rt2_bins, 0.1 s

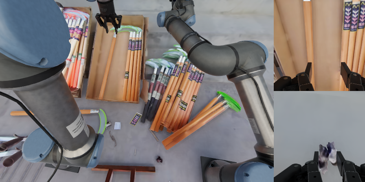R 994 -82 213, 58 15 -80, 27 -96 2, 32. L 626 270 317, 9 0 -100, 0 -100 0, 50. Camera -22 16 738, 53 9 -84, 16 -99 0

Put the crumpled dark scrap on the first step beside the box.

0 128 128 128 128 128 128 100 128 128 128 128 128 128 109
